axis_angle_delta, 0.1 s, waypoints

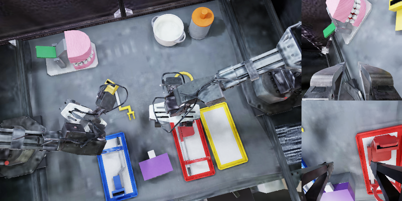R -55 -67 88, -12 10 -99, -22 -97 -7, 61. L 78 227 122, 76 33 -56, -38 -47 -79, 21. Camera -159 20 887, 24 -5 -97, -23 -97 -1

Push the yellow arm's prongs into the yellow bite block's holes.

right position: 2.5 1.5 0.4; rotation: 0.10 0.59 -0.80 5.2; gripper: 6.1
left position: 0.0 -0.7 0.1; rotation: -0.70 0.45 0.55 6.6; gripper: 2.2
